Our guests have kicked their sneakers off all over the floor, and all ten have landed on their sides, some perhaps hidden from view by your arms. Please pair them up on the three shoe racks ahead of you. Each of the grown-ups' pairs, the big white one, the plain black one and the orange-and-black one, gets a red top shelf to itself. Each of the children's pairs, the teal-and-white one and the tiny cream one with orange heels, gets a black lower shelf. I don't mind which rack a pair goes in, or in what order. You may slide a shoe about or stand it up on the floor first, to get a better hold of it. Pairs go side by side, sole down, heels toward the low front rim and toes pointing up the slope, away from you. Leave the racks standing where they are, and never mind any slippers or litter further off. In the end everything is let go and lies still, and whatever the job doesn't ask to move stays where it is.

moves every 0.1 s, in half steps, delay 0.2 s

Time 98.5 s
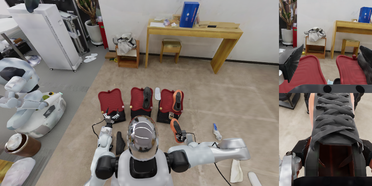C551 R602811378488566574598495520065e640680296 L434737407512481597599495487094e414765244

R415376581518514505490
R415376583518514505490
R422386596518516505490
R426392606520516507490
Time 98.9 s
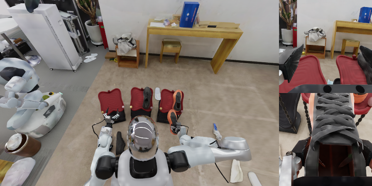C551 R589790392498559581600494507065e640680295 L434737407512481597599495487094e414765244

R443414627520514507490
R458434642520514507490
R485466653518514507490e436712538
R497488658516512507490e422670562
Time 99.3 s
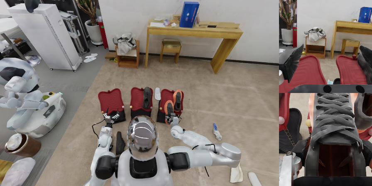C551 R578774413507552585600494496065e639707293 L434737407512481597599495487094e414765244

R509508649510512507490
R512516641508508504490
R511516619506504502490
R512516599504504500490
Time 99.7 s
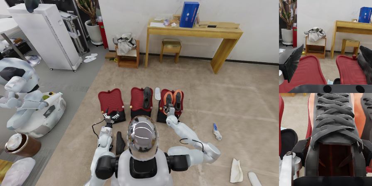C551 R579774442512545588599498488065e627738303 L434737407512481597599495487094e414765244

R508516575
R503516556
R500520534
R499520522
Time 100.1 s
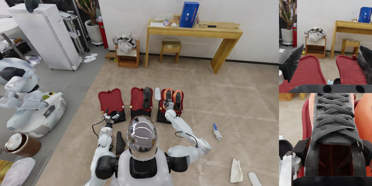C551 R581778459514543589599499485065e619744314 L434737407512481597599495487094e414765244

R495514512
R496508506
R496500506502500500517
R494498504502500500517
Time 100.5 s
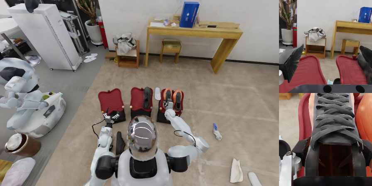C551 R582783462514544589599499485065e617746316 L434737407512481597599495487094e414765244

R494496502502498500515
R494500500500498500506
R496500500
R496502500
